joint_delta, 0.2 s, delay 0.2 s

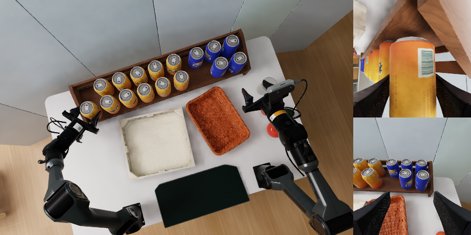R joints 5 59 -44 -2 22 0, 334 -292 311, 84 8 -53, 9 -100 0, 76. L joints 29 117 -69 -81 59 -53, 466 337 150, 64 -65 -40, 71 71 0, 66. Camera 187 45 1152, 14 -4 -99, -28 -96 0

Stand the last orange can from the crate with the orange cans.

R501504498504528501501 L502534505451501555459
